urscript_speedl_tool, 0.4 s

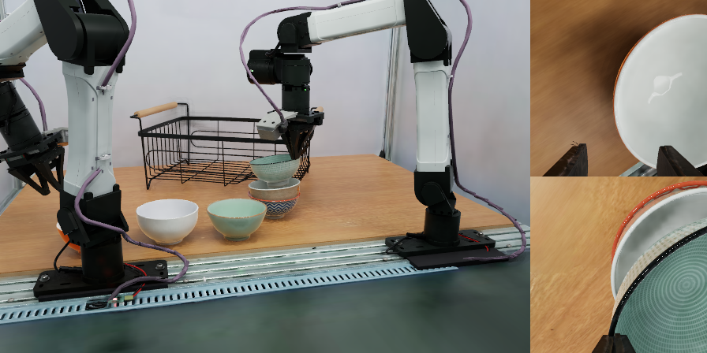R 64 220 983, 1 100 2, -81 0 58, 2. L -390 252 841, 31 94 15, 93 -27 -26, 33. Camera 371, 0 26 96, 100 0 0

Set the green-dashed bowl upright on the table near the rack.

speedl(in_tool([-0.001, 0.001, -0.001, -0.01, 0.00, 0.00]), a=5) # right
rq_move(255) # right
speedl(in_tool([0.000, 0.000, 0.000, 0.00, 0.00, 0.00]), a=5) # left
rq_move(164) # left
